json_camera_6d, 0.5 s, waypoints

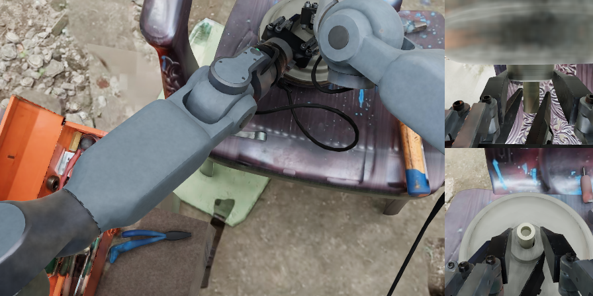R 169 -237 858, 2 -35 94, 99 11 2, 30. L 165 -223 878, 58 -53 62, -77 -60 21, 41. Camera 859, -6 -24 -97
{"right": {"position": [0.169, -0.237, 0.858], "rotation": [0.113, -0.930, -0.351, 0.993, 0.113, 0.019], "gripper": 0.030}, "left": {"position": [0.165, -0.223, 0.878], "rotation": [-0.259, 0.603, 0.754, -0.774, -0.596, 0.211], "gripper": 0.041}}

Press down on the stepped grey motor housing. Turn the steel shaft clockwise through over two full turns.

{"right": {"position": [0.170, -0.234, 0.855], "rotation": [-0.340, -0.844, -0.415, 0.845, -0.468, 0.260], "gripper": 0.030}, "left": {"position": [0.165, -0.223, 0.878], "rotation": [-0.260, 0.602, 0.755, -0.773, -0.598, 0.211], "gripper": 0.020}}
